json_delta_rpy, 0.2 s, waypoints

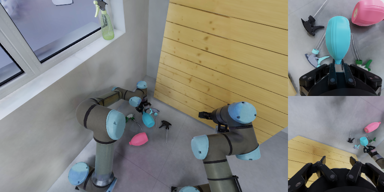R 374 -359 420, 46 1 -89, 0 100 1, 88. L 564 50 58, -11 -7 -99, -60 80 1, 24. Camera -95 -70 1099, 62 11 -77, 19 -98 1

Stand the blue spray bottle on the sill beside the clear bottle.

{"left": {"position": {"x": 0.2, "y": 7.1, "z": 66.9}, "rotation": {"roll": 3.1, "pitch": -3.7, "yaw": 0.5}, "grip": 0.00}}
